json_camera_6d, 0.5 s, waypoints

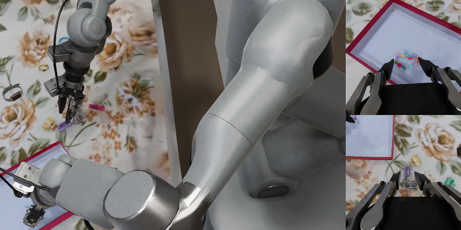R -309 1 1335, -31 72 62, -59 -66 46, 40. L -351 244 1195, -41 40 82, 33 -77 54, 64. Camera 1146, 0 -58 -82
{"right": {"position": [-0.309, 0.001, 1.335], "rotation": [-0.743, 0.222, -0.631, -0.592, -0.659, 0.464], "gripper": 0.040}, "left": {"position": [-0.351, 0.244, 1.195], "rotation": [-0.849, -0.494, -0.187, 0.331, -0.774, 0.539], "gripper": 0.064}}

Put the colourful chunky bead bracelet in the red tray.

{"right": {"position": [-0.313, 0.022, 1.361], "rotation": [-0.743, 0.222, -0.632, -0.591, -0.660, 0.463], "gripper": 0.039}, "left": {"position": [-0.351, 0.245, 1.196], "rotation": [-0.849, -0.495, -0.185, 0.333, -0.773, 0.540], "gripper": 0.058}}
